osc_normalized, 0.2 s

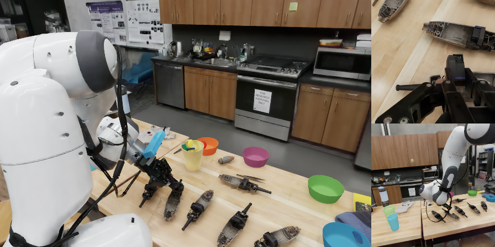R 464 136 79, 27 -67 -70, -95 -31 -6, 21. Camera -125 -305 676, 76 48 -43, 52 -85 -4

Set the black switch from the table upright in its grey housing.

[-0.014, 0.000, -0.036, -0.013, 0.017, 0.012, 0.99]
